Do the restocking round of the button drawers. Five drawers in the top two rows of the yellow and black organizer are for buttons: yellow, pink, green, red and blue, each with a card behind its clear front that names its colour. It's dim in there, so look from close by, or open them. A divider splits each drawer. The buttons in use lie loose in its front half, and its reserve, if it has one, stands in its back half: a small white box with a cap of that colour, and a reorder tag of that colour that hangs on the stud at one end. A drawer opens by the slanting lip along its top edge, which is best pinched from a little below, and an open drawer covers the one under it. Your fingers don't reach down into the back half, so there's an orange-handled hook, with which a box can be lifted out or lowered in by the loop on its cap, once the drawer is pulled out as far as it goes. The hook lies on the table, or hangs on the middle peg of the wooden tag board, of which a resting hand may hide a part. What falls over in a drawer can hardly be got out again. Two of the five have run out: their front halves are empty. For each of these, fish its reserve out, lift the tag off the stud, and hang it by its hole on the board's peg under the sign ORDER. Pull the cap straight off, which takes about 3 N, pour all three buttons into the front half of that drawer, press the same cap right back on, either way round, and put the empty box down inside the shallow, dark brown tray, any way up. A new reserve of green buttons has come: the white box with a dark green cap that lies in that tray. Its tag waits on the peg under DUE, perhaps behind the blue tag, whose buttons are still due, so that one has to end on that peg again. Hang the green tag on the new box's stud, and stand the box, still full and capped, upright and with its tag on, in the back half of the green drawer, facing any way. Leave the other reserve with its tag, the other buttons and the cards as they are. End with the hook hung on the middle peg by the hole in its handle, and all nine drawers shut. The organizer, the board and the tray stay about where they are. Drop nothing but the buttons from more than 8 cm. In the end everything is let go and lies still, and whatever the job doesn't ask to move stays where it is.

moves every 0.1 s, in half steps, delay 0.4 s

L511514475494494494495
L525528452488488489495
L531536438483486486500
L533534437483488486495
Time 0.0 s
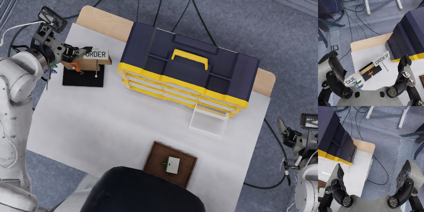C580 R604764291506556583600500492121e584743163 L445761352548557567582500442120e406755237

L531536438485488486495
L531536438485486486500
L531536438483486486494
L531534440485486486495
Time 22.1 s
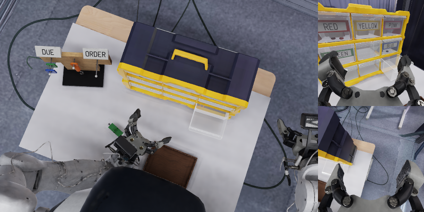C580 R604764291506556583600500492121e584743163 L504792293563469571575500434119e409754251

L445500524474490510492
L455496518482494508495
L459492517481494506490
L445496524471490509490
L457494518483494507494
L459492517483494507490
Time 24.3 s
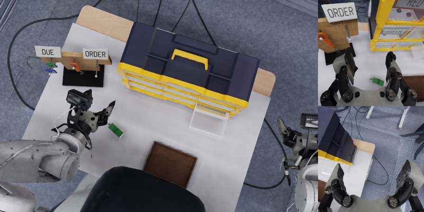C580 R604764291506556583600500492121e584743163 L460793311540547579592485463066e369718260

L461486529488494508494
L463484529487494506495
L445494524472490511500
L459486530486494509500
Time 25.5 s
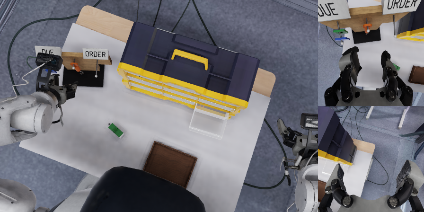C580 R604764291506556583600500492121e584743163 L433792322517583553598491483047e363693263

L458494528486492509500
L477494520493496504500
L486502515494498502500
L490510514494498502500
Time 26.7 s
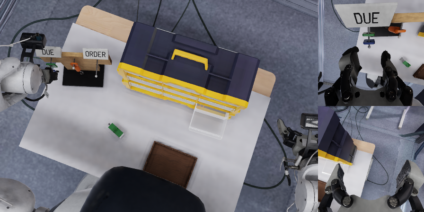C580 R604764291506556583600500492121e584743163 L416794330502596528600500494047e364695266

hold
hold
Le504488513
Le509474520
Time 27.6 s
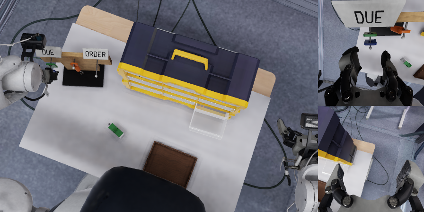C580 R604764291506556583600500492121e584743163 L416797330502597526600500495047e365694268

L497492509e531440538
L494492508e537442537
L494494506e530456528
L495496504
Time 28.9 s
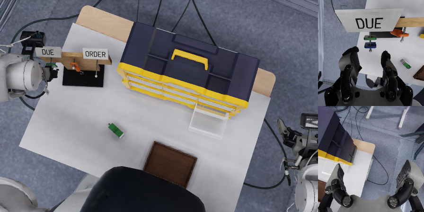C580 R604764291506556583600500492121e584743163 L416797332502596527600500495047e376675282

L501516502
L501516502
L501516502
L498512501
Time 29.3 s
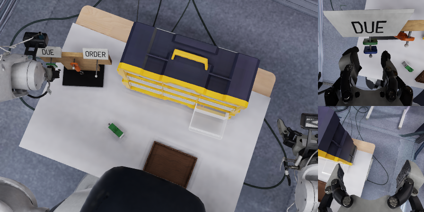C580 R604764291506556583600500492121e584743163 L416802333502596527600500495047e379677285

L500506500498500501460
L499504498497498499460
L499502498499500498467
L499502498500500500470
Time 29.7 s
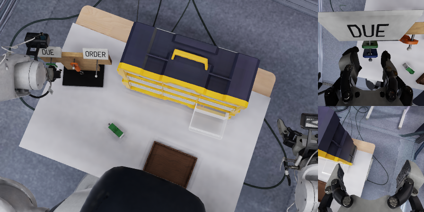C580 R604764291506556583600500492121e584743163 L416805334501596527600500495047e381678287

L499502498500500500470
L499502498498500501470
hold
hold
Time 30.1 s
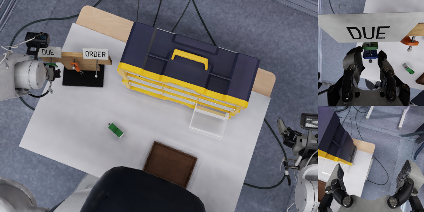C580 R604764291506556583600500492121e584743163 L416805334502596526600499495031e381679287

hold
hold
hold
hold
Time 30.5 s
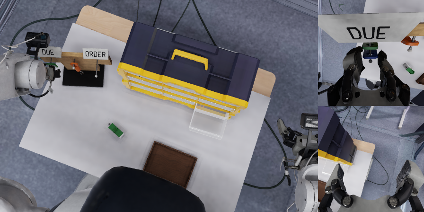C580 R604764291506556583600500492121e584743163 L416805334502597526600500495031e381679287

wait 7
L499498496
L499494492
L499492492
L499490496
L498492492
L498496488
L500498485
L498498488
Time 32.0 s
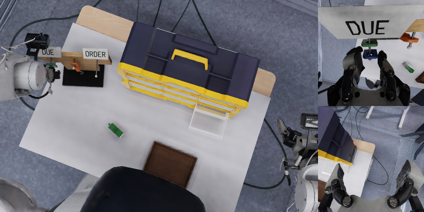C580 R604764291506556583600500492121e584743163 L416805333502597525600499495031e380678287

L498498492
hold
hold
hold
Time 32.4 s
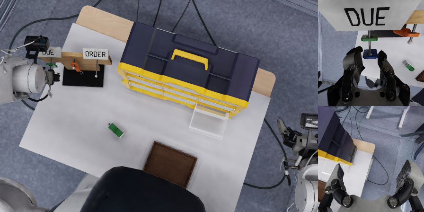C580 R604764291506556583600500492121e584743163 L416804330502597525600500495031e379678285

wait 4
L501500489
L501500477
L512500467
L527498466
L551496469502500499490
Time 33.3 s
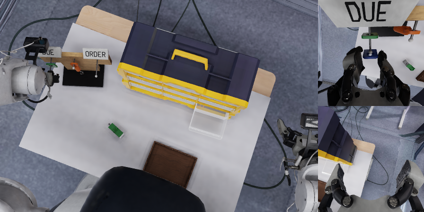C580 R604764291506556583600500492121e584743163 L416804329502597526600500495031e378678284

L567498472
L564500476
L564502484
L569502493
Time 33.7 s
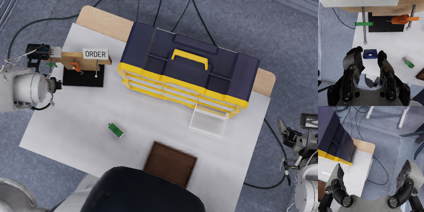C580 R604764291506556583600500492121e584743163 L419803324501596527600500496031e377678284

L568502495
L563504495
L560506496
L554504498e551502530
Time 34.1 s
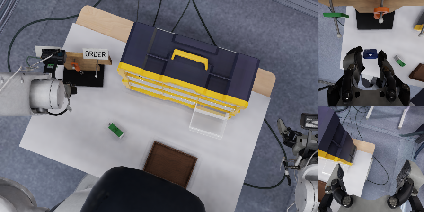C580 R604764291506556583600500492121e584743163 L432803320501596527600500496031e383680289

L543504497e546496525
L530500507
L523500514
L517502514
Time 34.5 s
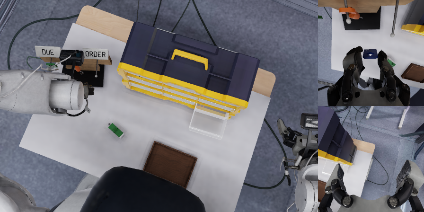C580 R604764291506556583600500492121e584743163 L444803320501596527600500496031e391682295

L516502510
L513502508e528490510
L513502507e531488511
L511500513
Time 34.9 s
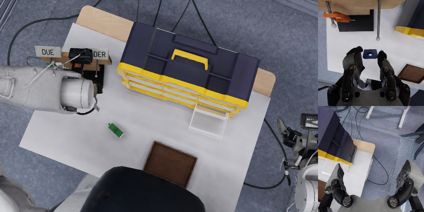C580 R604764291506556583600500492121e584743163 L450803321501596527600500495031e398681298

L512500511
L508500506
L504502501
hold
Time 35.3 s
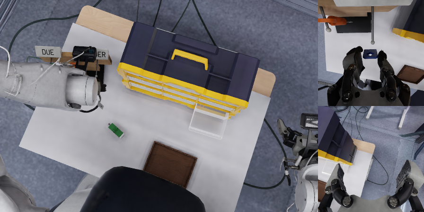C580 R604764291506556583600500492121e584743163 L452803323501596527600500495031e402680300

L503502497
L503502497
L503502497
L503502497
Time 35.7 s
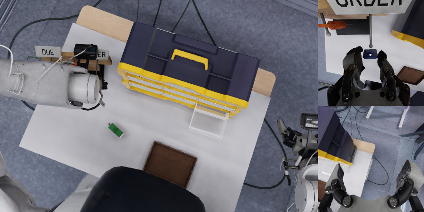C580 R604764291506556583600500492121e584743163 L453803324501596527600500495031e403680300

L503502497
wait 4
L500500506
L500500513
L501500516
L501500516
L499500517
L499500517e516490503
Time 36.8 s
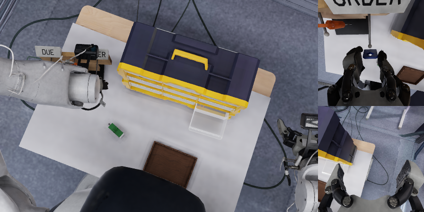C580 R604764291506556583600500492121e584743163 L454804324501596527600500495031e403680300

L499500517e516490505
L500498519
L498498513
L499498511
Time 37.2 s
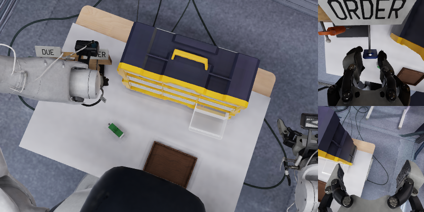C580 R604764291506556583600500492121e584743163 L454804327502596526600500495031e405680301

L498498513
L499498517
L499500511
L499504504
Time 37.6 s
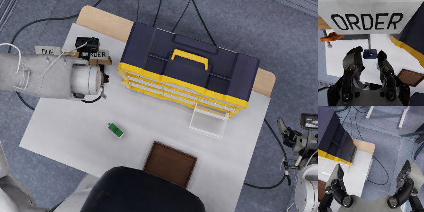C580 R604764291506556583600500492121e584743163 L454804330502596526600500495031e407679301

hold
hold
hold
hold
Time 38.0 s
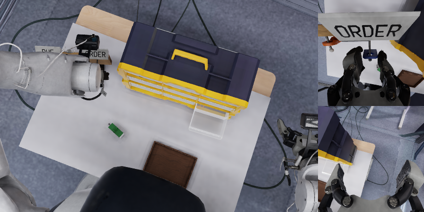C580 R604764291506556583600500492121e584743163 L454804332502596527600500495031e407679302

L500500500500500500515
L500500500500500500515
L500500500500500500512
hold
hold
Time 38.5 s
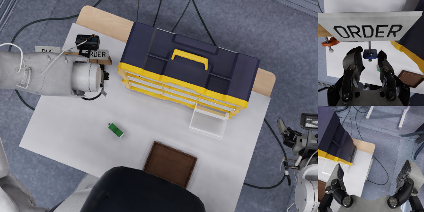C580 R604764291506556583600500492121e584743163 L454804332501596527600500495032e408679302

hold
hold
hold
hold
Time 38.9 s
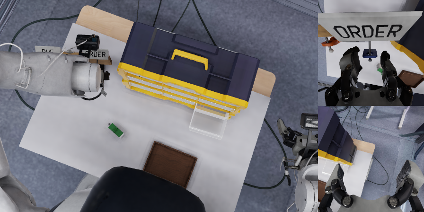C580 R604764291506556583600500492121e584743163 L454804332501596527600500495044e407679301

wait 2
L498472494
L498444486
L472444492504500499500
L445462499506500500500
L441478500504498501500
L444484503506500500500
L435488506508500499500
L426490505506498500500
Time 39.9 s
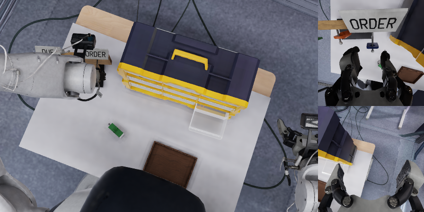C580 R604764291506556583600500492121e584743163 L450796330502596528600500494044e401674299

L453492502
L454494502504498499500
L445492505508500498500
L437494501506498500500
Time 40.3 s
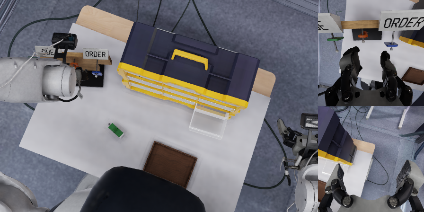C580 R604764291506556583600500492121e584743163 L437794331501594533600501494044e392671293

L452494501e475490474
L475496502
L483504505504498499500
L482510510
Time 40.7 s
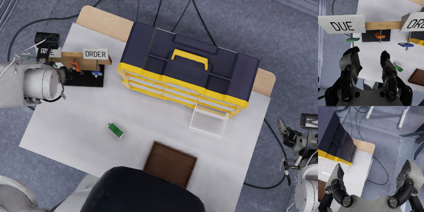C580 R604764291506556583600500492121e584743163 L426792332502593537600501494044e384669288

L478516505
L482512504
L486510502
L486510502502500499500
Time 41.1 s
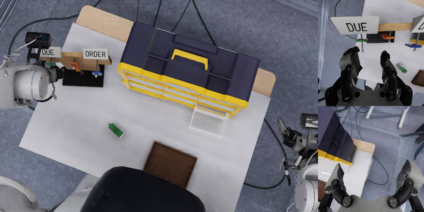C580 R604764291506556583600500492121e584743163 L422792333502592539600500494044e381668285

L486510502
L486510502
L490508503
L494506500
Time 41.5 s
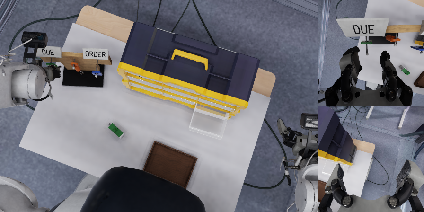C580 R604764291506556583600500492121e584743163 L418794335502592540600500494044e381670285

hold
hold
hold
L501522510
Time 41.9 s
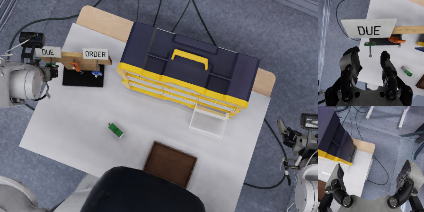C580 R604764291506556583600500492121e584743163 L416796335502591541600500495044e380671285

L501540516
L499544515
L500538513
L501526508
L499512503500500500460
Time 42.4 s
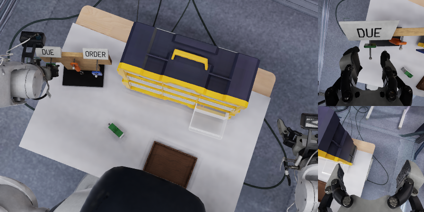C580 R604764291506556583600500492121e584743163 L416799337503591541600499495044e382672286

L500504500500500500460
L501500502500498500469
L500500500500498500470
L500500500501500502470
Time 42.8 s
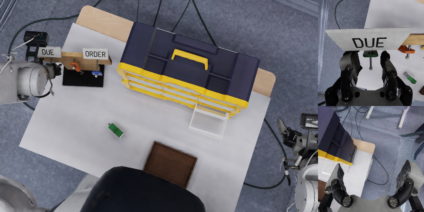C580 R604764291506556583600500492121e584743163 L416805339502591541600500495038e385677290

L499498490
L499498484
L499496484
L499496492
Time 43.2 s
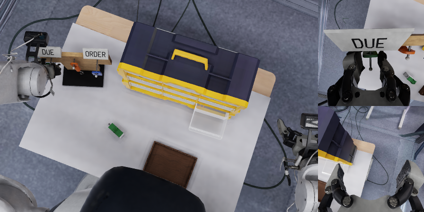C580 R604764291506556583600500492121e584743163 L416805339502591541600500495031e385677290

L499496492
L498498488
L498498486
L498496486
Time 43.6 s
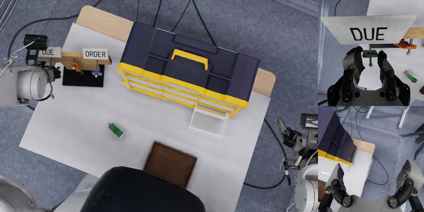C580 R604764291506556583600500492121e584743163 L416805336502591540600500495031e385677290

L498496494
hold
hold
hold
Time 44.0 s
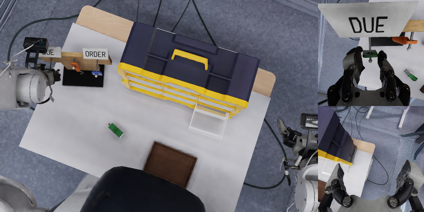C580 R604764291506556583600500492121e584743163 L416805334502591541600500495031e384677289

L502496499
L501494496
L501496489
L500498487
L500500485
